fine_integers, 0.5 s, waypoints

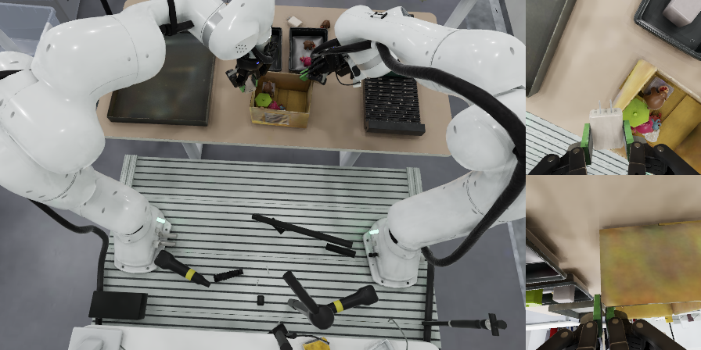R 471 -95 93, 5 64 -77, -100 8 0, 4. L 392 80 139, 0 8 -100, 54 -84 -7, 33. Camera -203 7 988, 34 1 -94, 5 -100 0
47053,-9496,9254,-17329,18790,6279,355,39201,8040,13902,-29412,-8578,-395,3344

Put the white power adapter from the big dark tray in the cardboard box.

47043,-9479,9250,-17342,18794,6292,0,38698,2827,9597,-29301,-8545,-418,1595
